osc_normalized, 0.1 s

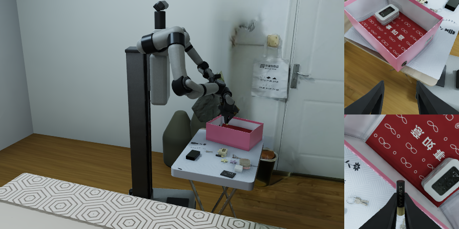R 410 -26 145, -7 23 -97, 97 23 -2, 9. L 359 283 206, 22 -75 -62, -96 -28 -1, 39. Base. Camera 301 -1827 837, -11 93 -34, 99 11 0

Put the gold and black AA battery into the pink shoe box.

[0.029, 0.082, -0.003, -0.001, 0.001, -0.108, 1.00, 0.000, 0.000, 0.000, 0.000, 0.000, 0.000, 0.10, 0.000, 0.000, 0.000]
